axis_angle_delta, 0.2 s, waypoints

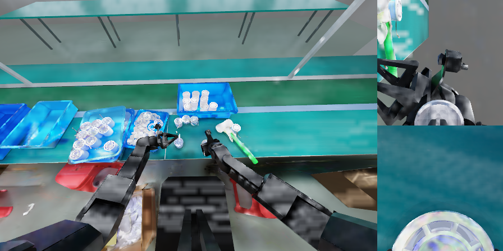R 443 -82 56, 54 20 -82, 34 -94 -1, 56. L 451 98 162, 24 -97 -1, 1 -1 100, 2. Base. Camera 215 24 692, 50 1 -87, -1 -100 -1

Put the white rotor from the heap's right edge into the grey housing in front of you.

right position: 0.0 0.0 0.0; gripper: 7.4
left rotation: -0.12 0.99 -0.04 0.1; gripper: 0.0
base: 0.0 0.0 0.0
